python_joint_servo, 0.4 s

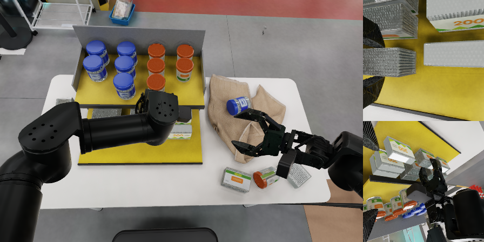R joints -14 -79 32 -102 1 -37 15, 437 -199 237, 44 82 -36, 54 8 84, 93. L joints -81 10 -102 -80 -9 74 -80, 487 94 79, 1 26 -96, -100 -1 -1, 46. Camera 149 -2 866, 44 -6 -89, -2 -100 6
right.servo_j([-0.252, -1.380, 0.565, -1.785, 0.023, -0.653, 0.265])
right.gripper.move(0.093)
left.servo_j([-1.406, 0.182, -1.783, -1.389, -0.160, 1.295, -1.405])
left.gripper.move(0.046)

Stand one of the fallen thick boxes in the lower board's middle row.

left.servo_j([-1.392, 0.179, -1.780, -1.376, -0.161, 1.287, -1.392])
left.gripper.move(0.061)
